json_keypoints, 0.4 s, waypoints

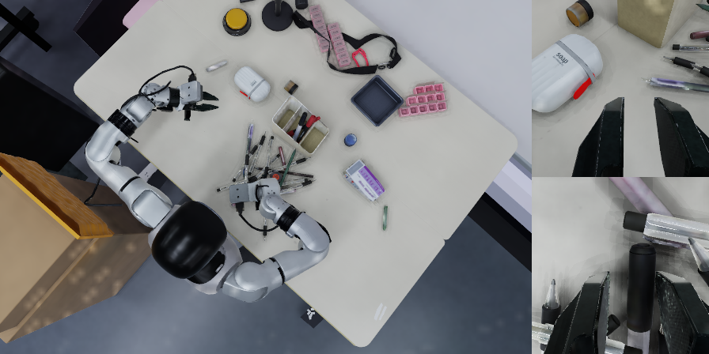R 182 -9 13, -19 15 -97, 70 72 -2, 25. L 300 226 133, 55 -66 -51, -77 -64 1, 17. Camera 138 -98 1328, 8 8 -99, 63 -77 -1
{"right": {"points": [204.5, -27.9, 129.1, 166.3, -25.7, 13.1, 198.0, 6.8, 12.1]}, "left": {"points": [234.0, 305.4, 193.6, 286.0, 214.0, 132.9, 314.3, 237.7, 132.7]}}

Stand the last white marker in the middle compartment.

{"right": {"points": [208.4, -28.3, 129.4, 180.7, -17.1, 12.7, 194.8, -2.9, 12.5]}, "left": {"points": [234.2, 306.1, 193.2, 286.5, 214.6, 132.9, 314.5, 238.2, 132.5]}}
